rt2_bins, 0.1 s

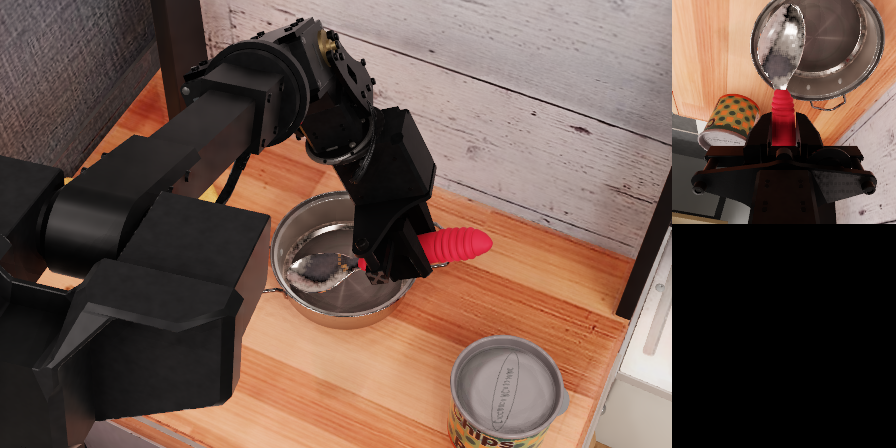R 337 -7 77, 1 -44 -90, 96 25 -11, 21. Camera -8 -122 620, 52 25 -82, 43 -90 0

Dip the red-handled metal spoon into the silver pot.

0 120 135 123 137 131 136 255
